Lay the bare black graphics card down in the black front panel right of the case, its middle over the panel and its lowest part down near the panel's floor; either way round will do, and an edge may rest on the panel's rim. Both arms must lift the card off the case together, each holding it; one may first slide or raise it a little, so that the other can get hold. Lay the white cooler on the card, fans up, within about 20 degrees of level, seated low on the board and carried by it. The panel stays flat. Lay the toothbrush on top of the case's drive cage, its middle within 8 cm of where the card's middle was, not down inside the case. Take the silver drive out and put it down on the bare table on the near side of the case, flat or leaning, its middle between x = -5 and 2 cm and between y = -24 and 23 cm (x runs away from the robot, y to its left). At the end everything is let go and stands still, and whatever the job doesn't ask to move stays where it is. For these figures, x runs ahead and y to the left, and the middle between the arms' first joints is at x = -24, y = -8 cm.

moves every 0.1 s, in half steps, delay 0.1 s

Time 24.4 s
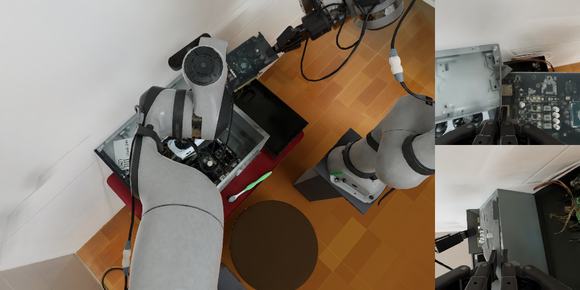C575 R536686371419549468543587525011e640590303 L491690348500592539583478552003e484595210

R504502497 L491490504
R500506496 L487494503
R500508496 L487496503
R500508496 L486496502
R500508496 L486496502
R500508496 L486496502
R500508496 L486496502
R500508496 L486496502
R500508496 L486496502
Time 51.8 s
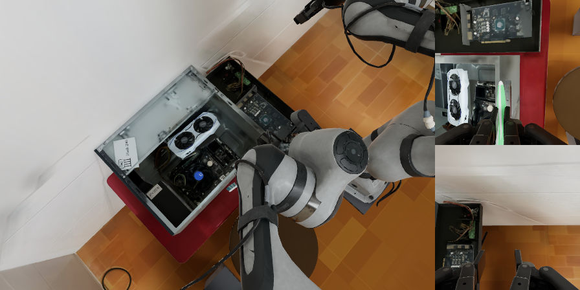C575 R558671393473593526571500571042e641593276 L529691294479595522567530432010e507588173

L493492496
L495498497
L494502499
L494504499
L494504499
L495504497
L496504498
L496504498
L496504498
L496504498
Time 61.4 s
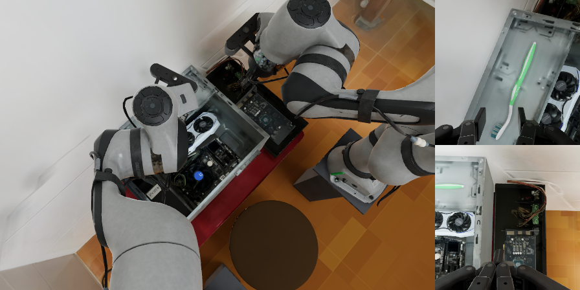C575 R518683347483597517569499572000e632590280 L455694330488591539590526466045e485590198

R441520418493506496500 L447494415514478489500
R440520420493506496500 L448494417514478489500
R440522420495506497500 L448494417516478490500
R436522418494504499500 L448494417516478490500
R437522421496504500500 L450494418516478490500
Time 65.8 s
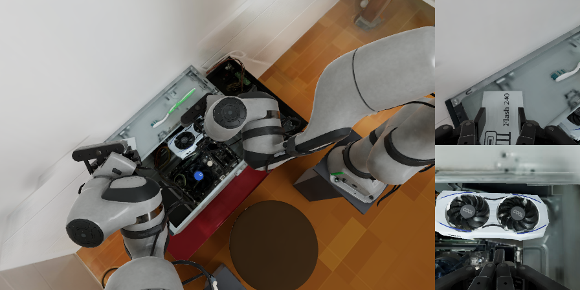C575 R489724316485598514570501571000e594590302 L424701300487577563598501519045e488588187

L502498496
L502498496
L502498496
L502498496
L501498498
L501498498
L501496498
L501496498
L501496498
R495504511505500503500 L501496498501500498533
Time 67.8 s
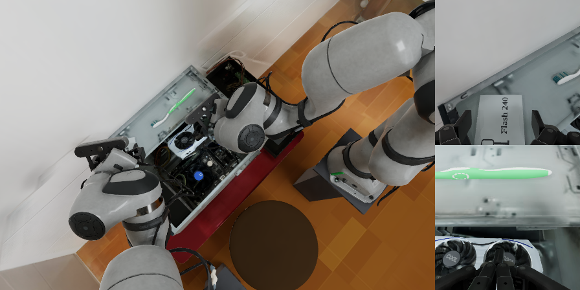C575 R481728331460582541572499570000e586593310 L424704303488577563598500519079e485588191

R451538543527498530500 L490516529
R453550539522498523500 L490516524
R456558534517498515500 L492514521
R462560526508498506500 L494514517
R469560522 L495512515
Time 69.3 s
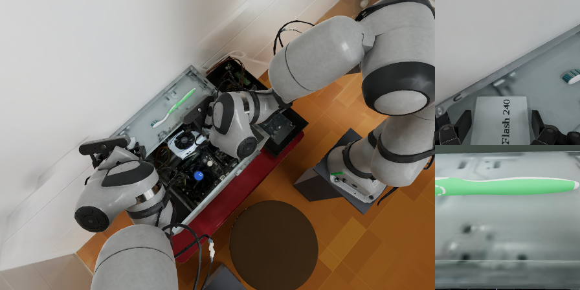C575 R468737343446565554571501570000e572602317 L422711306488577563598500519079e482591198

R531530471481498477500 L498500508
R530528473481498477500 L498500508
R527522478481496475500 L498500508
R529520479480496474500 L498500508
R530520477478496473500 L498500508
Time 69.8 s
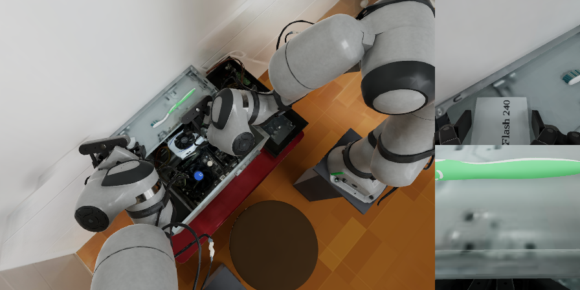C575 R470739340453574548572501569000e572603318 L422711306488577563598500519079e482591198

R532520472477494475500 L498500508
R532518473481494479500 L498500508
R528518476487494486500 L498500508
R527516478491496491500 L497500505
R527516478493496492500 L496500503
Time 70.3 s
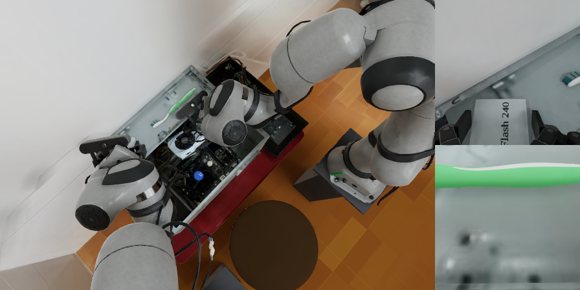C575 R471740340459581542572500569000e573603319 L423711307488577563598500519079e481591198

R527516478493496492500
R527516478493496492500
R527516478493496492500
R527516478493496492500
R526516480493496492500
R525514481495496493500
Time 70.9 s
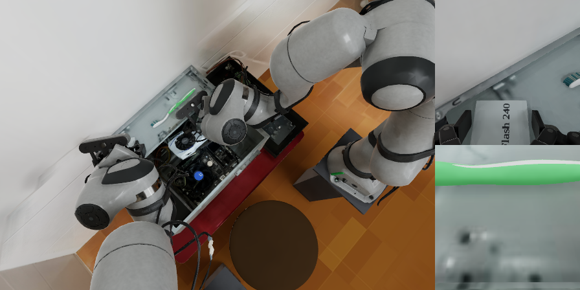C575 R471740339460582540572501570000e573603319 L422711307488577563598500519079e481591199

R522512484496498494500
R522510484
R521510486
R521510486
R521510486
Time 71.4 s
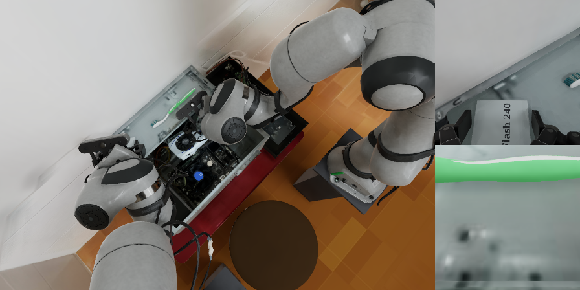C575 R471740339461583539572501570000e573603319 L422711307488577563598500519079e481591199

R521510486
R521510486
R521510486
R517508489
R513506493
R510504494
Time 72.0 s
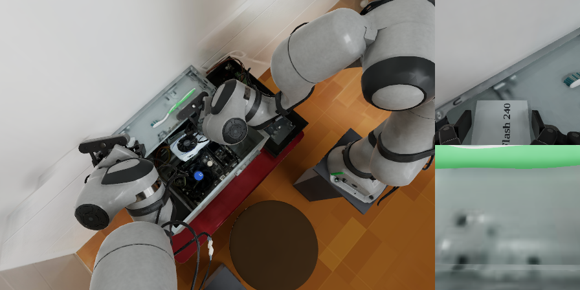C575 R473741337461584538571501570000e573602319 L422711307488577563598500519079e481591199

R509502496
R509502496
R509502496
R509502496
R509502496
R509502496
R507502495
R506502496
R505502498
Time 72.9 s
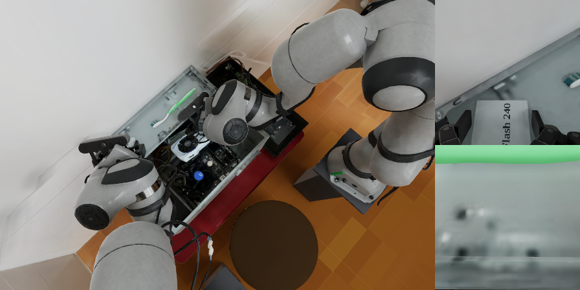C575 R473741337462584538571500570000e573602319 L422711307488577563598500519079e481591199

R505502498
R505502498
R504502497
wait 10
L500498500500500500460
L501498498500500500460
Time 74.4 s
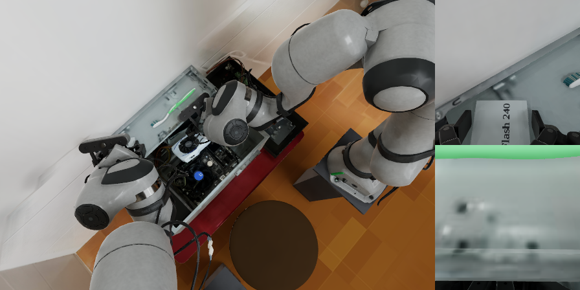C575 R474742337462584538571500570000e574602318 L422711307488577563598500519078e481591199

L501498498500500500460
L501498498500500500460
L501498498500500500460
L501498498500500500460
L501490498505500491490
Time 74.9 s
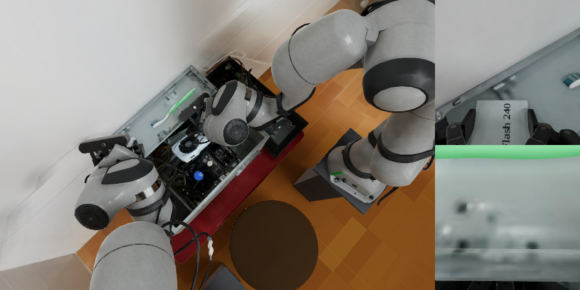C575 R474742337462584538571500570000e574602318 L422711307488577563598500519069e481591198

L501484498511500483490
R505500496497500496500 L499482497513498480490
R508498493493500492500 L498482495512496481490
R514494487488498489500 L501486494507496486490
R516490481484498487500 L505488496505496491490
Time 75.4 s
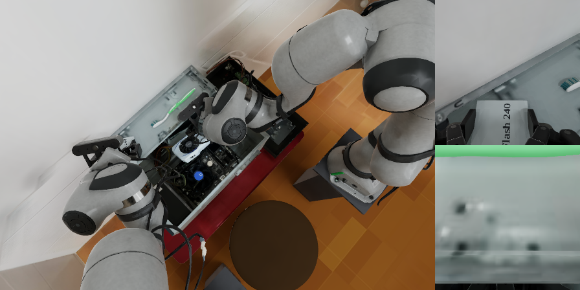C575 R475742336465586537571499570000e574602318 L421709307495574567598491517069e480591197

R520488479482498486500 L512490499503496495490
R520486479482498486500 L517490502503496495490
R519486476484498487500 L522490505502496496490
R519486476486498488500 L529490508502494496490
R514490480490498493500 L528492507502494496490
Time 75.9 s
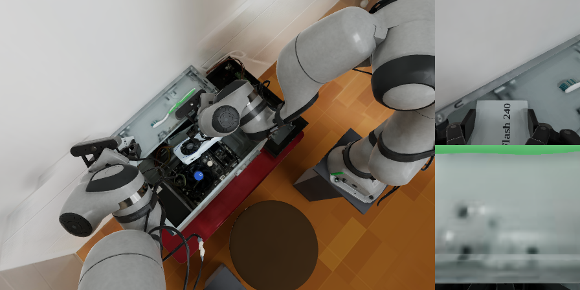C575 R478740333473592527571500570000e576600318 L422709308496573568598490516069e480591197

R516492481492500494500 L528492507502494496490
R513492484494500495500 L524492506502492496490
R505482496497500496500 L522492505501492498490
R499474502497500496500 L524492506501492498490
R500474500497500496500 L524492506499492497490
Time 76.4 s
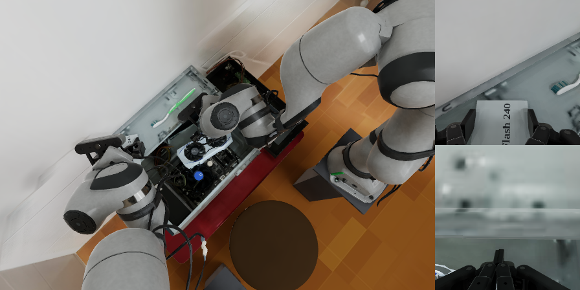C575 R482742328479595521571500571000e578599319 L425709309498573568598489516069e481591197

R498474499497500496500 L524492506499492497490
R495474502 L519492503501492498490
R490476506 L513492500500492500490
R487476509 L508492497500492500490
R484476510 L508492497500492500490
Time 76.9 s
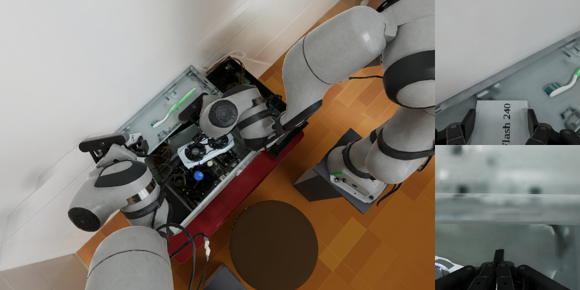C575 R484741326482597518571500571000e579599318 L427709311498573568598488515069e481591197

R484476510 L508492497500492500490
R484476510 L508492497500492500490
R483476511 L508492497500492500490
R483478511 L508492497500492500490
R485478512 L508492497500492500490
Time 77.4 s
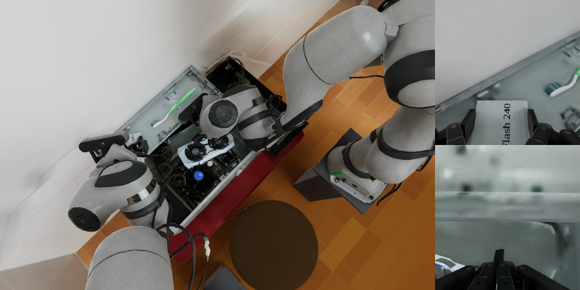C575 R484741326482597518571500571000e580598319 L427709310498573568598488516069e481591197

R485478512 L508492497500492500490
R485478512 L509494496
R485480512 L505498494
R485480512 L504502493
R485480512 L502502492
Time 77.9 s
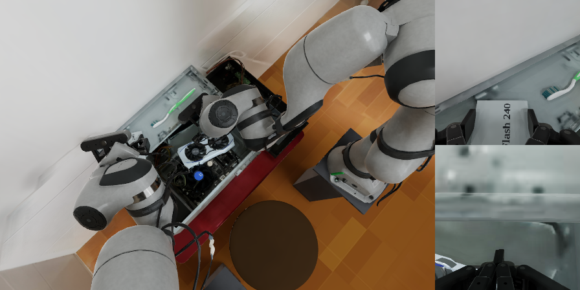C575 R484741326482597518571500571000e580598318 L428708311495573568598489519069e482590197

R486484513 L502504492
R486484513 L502502492
R488486514 L501502494
R488486514 L501502494
R488486514 L501502494
R486486513 L501502494
R486486513 L501502494
R487488512 L501502494
R488488510 L501502494
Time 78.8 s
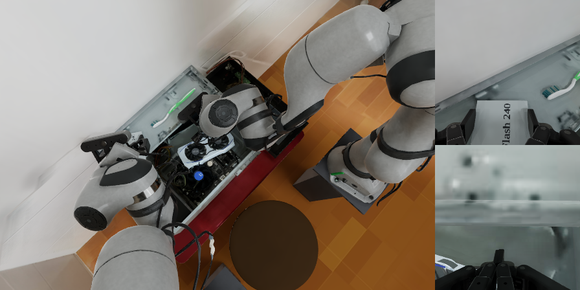C575 R483740326481596518571500571000e580598318 L428708311495573568597488519069e482590197

R488490510 L500500496
R488490510
R488490510
R489490508
R489490508
R489492508
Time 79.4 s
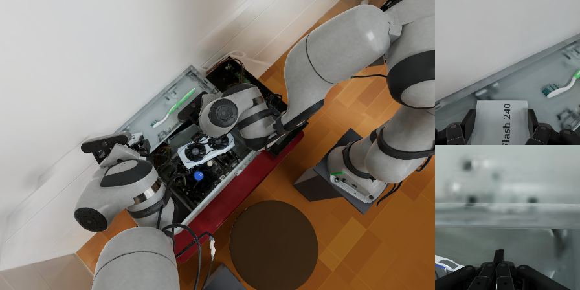C575 R483739327481596519571500571000e580598318 L428708310495573568597488519069e482590196

R490494506
R490494506
R490494506
R490494506
R490494506
R490494506
R490496506
R492498503
R495500502
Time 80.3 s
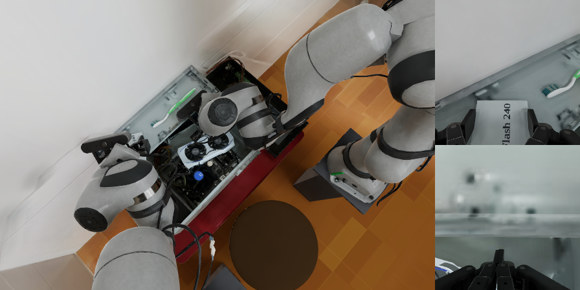C575 R482738327481596519571500571000e581598318 L428708310495573568597488519069e482590196

hold
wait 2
R497488501 L503488499
R496472503 L505474498
R496454498501488498500 L515450488498496499490
R500440496502478496500 L526430475496492500490
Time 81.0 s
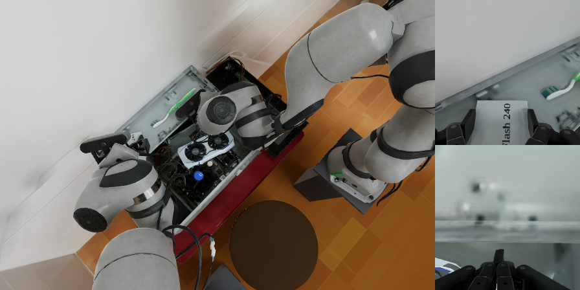C575 R482737327481596518570500571000e581597318 L428706310495573568597488520069e484590195

R508450488503466495500 L542430454492478503490
R515466483503456495500 L555440440490470506490
R518486487503468495500 L554462447490474506490
R520498492502480496500 L544480462493484505490
R519502489502476496500 L532486463493484505490
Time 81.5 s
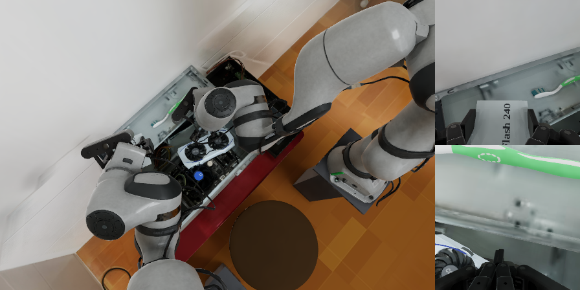C575 R481729325481597515554498584000e586594315 L434695304484576563593489536069e492587184

R513502491501480498500 L522490466493484505490
R514498485500470496500 L528484454490472506490
R515496483500466496500 L543478439487464507490
R516494481500460496500 L553470426487458509490e699544440
R516494486502466496500 L550472424485464508490e696552441
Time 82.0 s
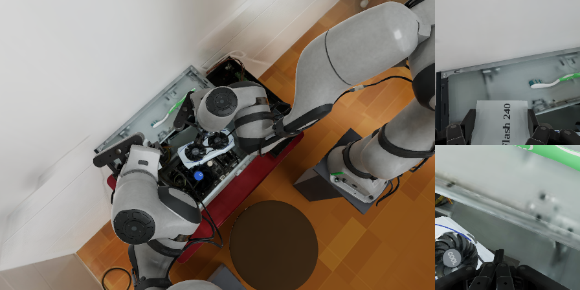C575 R483730322482598510537497593000e587594315 L440693298475578557586490551069e504588177

R515494488502468496500 L552474416484470510490
R515494488502470496500 L552474416484474510490
R515494488502468496500 L561472421487474509490
R513494493504476497500 L548476441489482508490
R513494493504476497500 L553478449492488507490
